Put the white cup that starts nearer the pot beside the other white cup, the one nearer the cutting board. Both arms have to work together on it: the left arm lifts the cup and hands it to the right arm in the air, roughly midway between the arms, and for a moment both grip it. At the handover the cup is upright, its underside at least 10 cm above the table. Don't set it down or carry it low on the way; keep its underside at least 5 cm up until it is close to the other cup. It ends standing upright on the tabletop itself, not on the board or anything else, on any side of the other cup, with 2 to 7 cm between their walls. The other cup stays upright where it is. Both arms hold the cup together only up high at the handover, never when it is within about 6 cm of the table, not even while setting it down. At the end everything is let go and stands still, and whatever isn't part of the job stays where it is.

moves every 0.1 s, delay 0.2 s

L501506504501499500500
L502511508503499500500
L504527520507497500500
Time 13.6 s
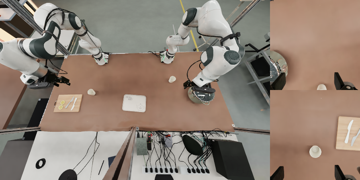C570 R351646312499600495400499490089e359598432 L616663306504600493403506522089e621597430

L507541530511494501500
L509556543518491501500
L510566552523488501500
L509572556528486502500
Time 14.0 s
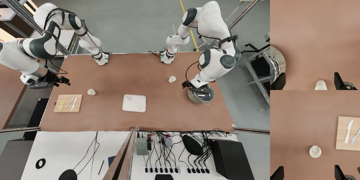C570 R351646312499600495400499490089e359598432 L617671311505600500402505520089e622598430

L508574555530484503500
L507574554531483503500
L507573552531483503500
L506572552531484502500
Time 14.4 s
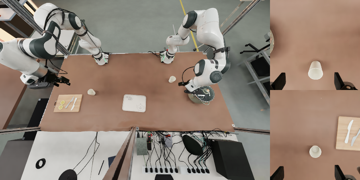C570 R351646312499600495400499490089e359598432 L621692328503596529400500509089e623600424

L506571552530484502500
L503568552527485502500
L500565553525486501500
L497553548518489501500
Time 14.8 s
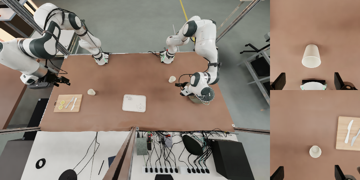C570 R351646312499600495400499490089e359598432 L625716345496582558400499494089e625608412

L494543543512492501500
L492526531506494500500
L492515522502496500500
L493504512499496500500
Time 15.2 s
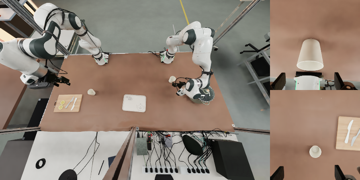C570 R351646312499600495400499490089e359598432 L626734359489568572401500486089e627616404

L494499506499497500500
L494496503498497500500
L495494503498497500500
L495494503498497500500
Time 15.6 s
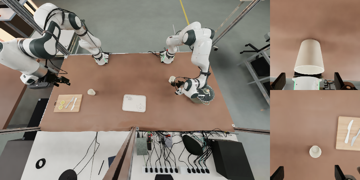C570 R351646312499600495400499490089e359598432 L625738363489567574401500485089e627617404

L495494503498497500500
L496495503
L498496503
L499498502
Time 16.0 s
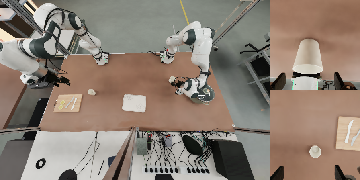C570 R351646312499600495400499490089e359598432 L625737363488568573401500483089e627616405

hold
L499502500
L499502499
L499502499
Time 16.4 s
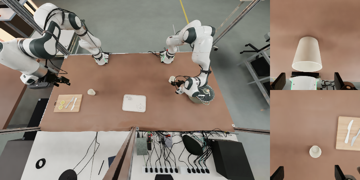C570 R351646312499600495400499490089e359598432 L624736364487568572402500482089e627614406

L500502498
L500502498
L501502498
L501502498
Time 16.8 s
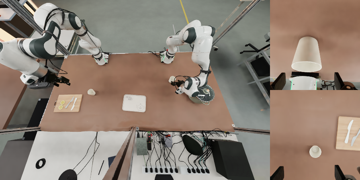C570 R351646312499600495400499490089e359598432 L624736364487568572402500482089e627614406

L501502498
L500502498
L500502498
L500501498
L500501498
L500500498
L500500498
hold
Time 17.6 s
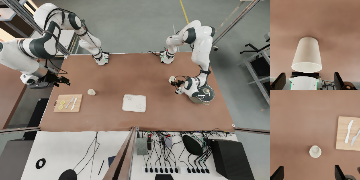C570 R351646312499600495400499490089e359598432 L624737364487568572402500482089e627614406

hold
hold
hold
hold
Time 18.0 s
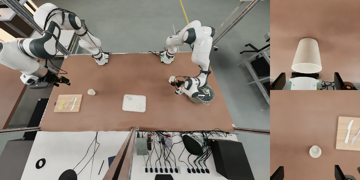C570 R351646312499600495400499490089e359598432 L624737363487568572402500482089e627615406

L501504505
L503510508
L504523519
L506536530
L505539536
L503536538
L502527532
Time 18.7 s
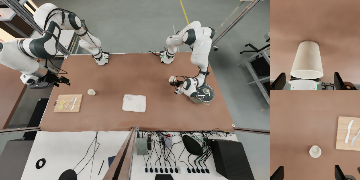C570 R351646312499600495400499490089e359598432 L624743367487568572402501481089e627616405

L501519526
L501511519
L501506515
L501503511
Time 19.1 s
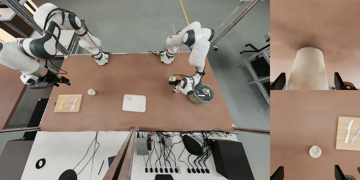C570 R351646312499600495400499490089e359598432 L624752375487567573402501481089e627616404

L501501508
L501500507
L501499507
L501499507499502501460
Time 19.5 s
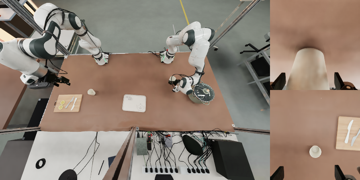C570 R351646312499600495400499490089e359598432 L624754376487567573402502481089e627616404

L501498506499502501460
L501498505499502501460
L502496504499501501460
L502490503499501501460
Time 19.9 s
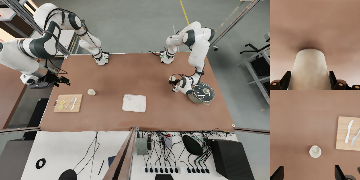C570 R351646312499600495400499490089e359598432 L624754377487567573402501481072e627616404

L501484503499501500460
L500465502499501500460
L499448502
R506502503 L490430501
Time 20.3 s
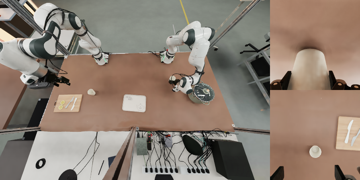C570 R351646312499600495400499490089e359598432 L624753377487568572402500482071e627615406

R512504505 L481419500500500500490
R529511513500503499492 L463422498500496500490
R545516520500504499492 L448430495500491499490
R562522530499507498489 L434449492500487498490
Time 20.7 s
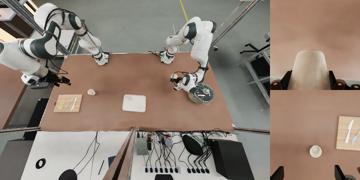C570 R353647312499600495400499490089e359597433 L622735376486568572402499482071e626608413

R573524539499508498500 L426464490501485498490
R578526545499509498493 L421479489502484498490
R578527549499510497500 L420488487503483498490
R576528548499511497492 L419493484503481498490
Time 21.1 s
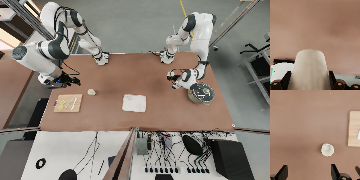C570 R371654317501600496400500496078e362596437 L602720374478569569404497471071e622602422

R575528547499512496500 L419496481502480498490
R575528546499512496492 L419497480502480498490
R575528545499513495500 L419498479502479498490
R576528544499513495493 L418498480503479498490
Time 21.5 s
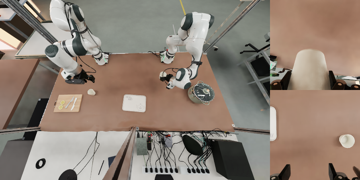C570 R396664328502600497400502507070e364593446 L577718371466569564411498455071e619602422

R575527543499513495500 L417498480503479499490
R575527542500513495493 L416498480503479499490
R575526542500513495500 L416498479503479499490
R575526541500513495492 L415498479503479499490
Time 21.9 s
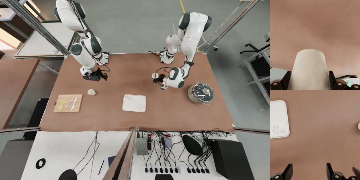C570 R421673340504600496402505519063e367593450 L553717366453569555422498437071e614602422

R576527539500512495500 L415497479503480500490
R578529534500511495492 L414497479504481500490
R580531529501511495500 L413497478504481500490
R580533519501510495492 L414497478504483501490
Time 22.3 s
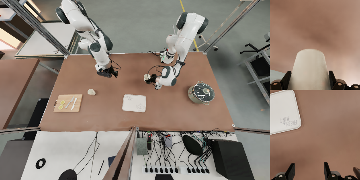C570 R444681352507600495405508530055e370593451 L529717362444570544437498423071e609603422

R579534510501509496500 L414497477504484501490
R570530496501506498493 L423497479504487501490
R562525486501504499500 L432497480504489501490
R547517481500503499493 L448497483503491502490
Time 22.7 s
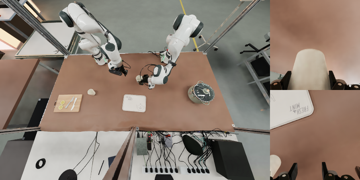C570 R467691361511599495409512539047e376595446 L506717358438570535450498414071e603606419

R535510480 L461497485503493502490
R521504484 L475497488503495502490
R512498489 L484496490504497502490
R507496493 L488496492504497502490
